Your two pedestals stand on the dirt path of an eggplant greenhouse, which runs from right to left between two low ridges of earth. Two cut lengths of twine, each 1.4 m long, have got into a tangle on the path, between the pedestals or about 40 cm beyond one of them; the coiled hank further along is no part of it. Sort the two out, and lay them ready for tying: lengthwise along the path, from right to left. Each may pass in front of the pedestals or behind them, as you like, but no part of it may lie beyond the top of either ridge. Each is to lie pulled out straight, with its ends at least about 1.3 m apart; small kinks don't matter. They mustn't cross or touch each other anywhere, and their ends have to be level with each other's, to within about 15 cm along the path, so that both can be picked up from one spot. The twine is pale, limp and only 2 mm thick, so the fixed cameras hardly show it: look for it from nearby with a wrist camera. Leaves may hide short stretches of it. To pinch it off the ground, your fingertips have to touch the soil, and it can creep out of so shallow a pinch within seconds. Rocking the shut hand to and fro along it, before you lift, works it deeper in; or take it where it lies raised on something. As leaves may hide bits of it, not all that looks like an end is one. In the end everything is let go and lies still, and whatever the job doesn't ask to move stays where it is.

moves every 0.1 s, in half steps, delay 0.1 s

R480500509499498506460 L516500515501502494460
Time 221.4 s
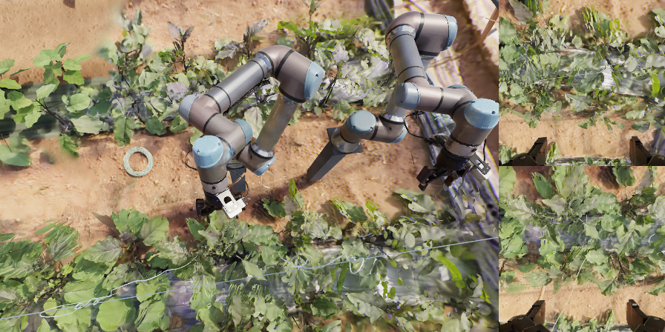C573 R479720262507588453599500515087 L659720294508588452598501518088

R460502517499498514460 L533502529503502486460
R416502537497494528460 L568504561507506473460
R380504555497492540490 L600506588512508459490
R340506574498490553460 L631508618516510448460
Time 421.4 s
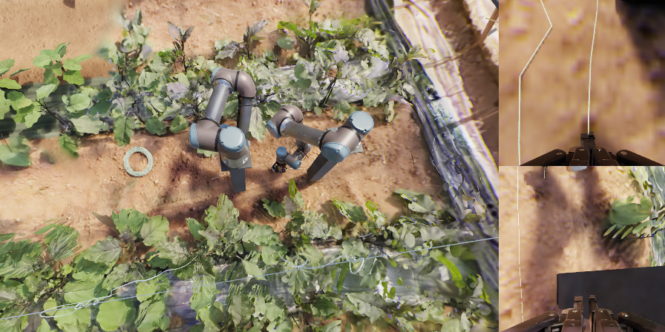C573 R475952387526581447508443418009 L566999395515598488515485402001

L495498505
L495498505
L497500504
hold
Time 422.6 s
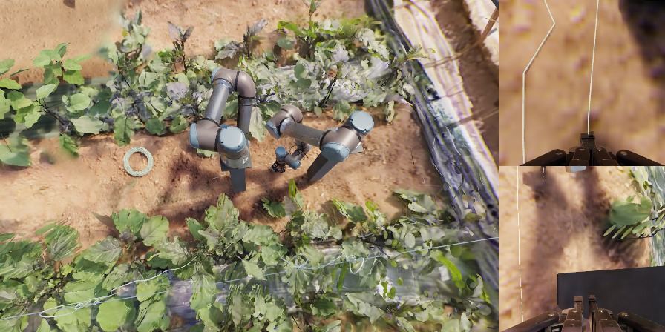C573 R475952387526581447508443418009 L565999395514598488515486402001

hold
hold
hold
hold
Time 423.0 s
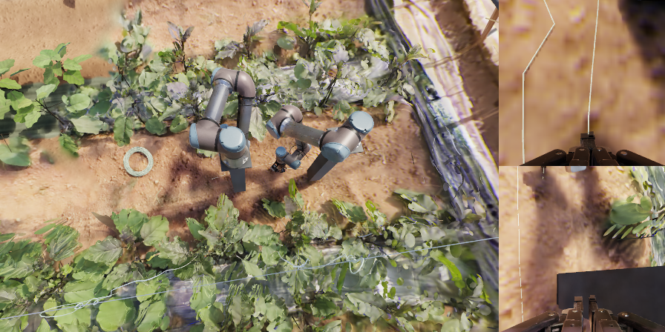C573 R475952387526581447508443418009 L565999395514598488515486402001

hold
hold
hold
hold
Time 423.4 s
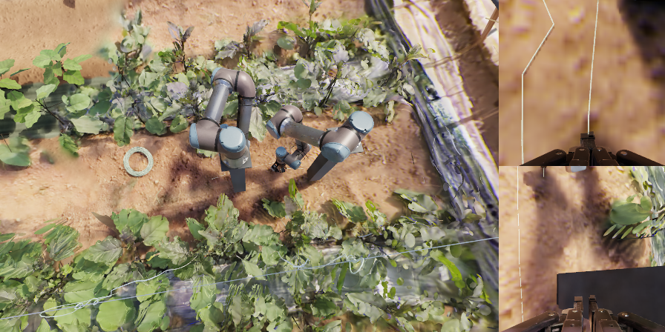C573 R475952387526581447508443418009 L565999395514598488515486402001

hold
hold
hold
hold
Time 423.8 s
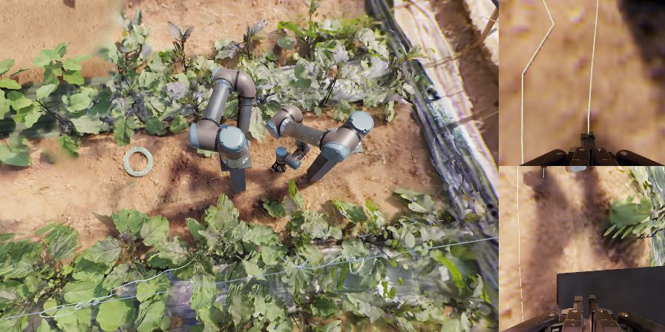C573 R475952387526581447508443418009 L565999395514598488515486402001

hold
hold
hold
hold
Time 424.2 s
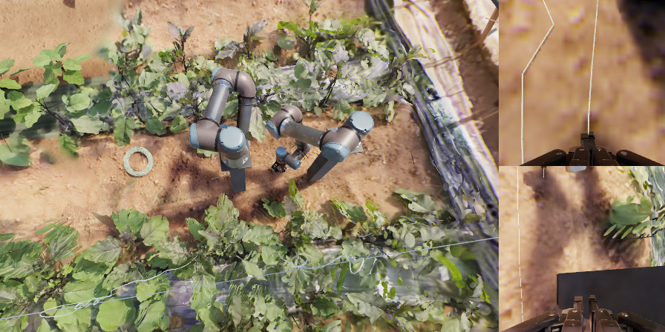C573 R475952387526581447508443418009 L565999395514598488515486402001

hold
hold
hold
hold
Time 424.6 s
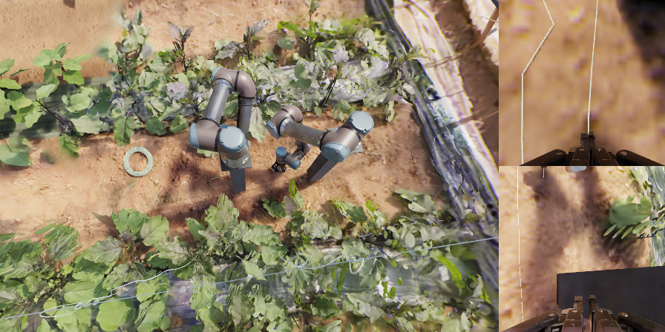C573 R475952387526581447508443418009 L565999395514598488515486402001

hold
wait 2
R512500502 L505482507496500499514
R522500504 L512466514492500499508
R545500508 L530434534484500499508
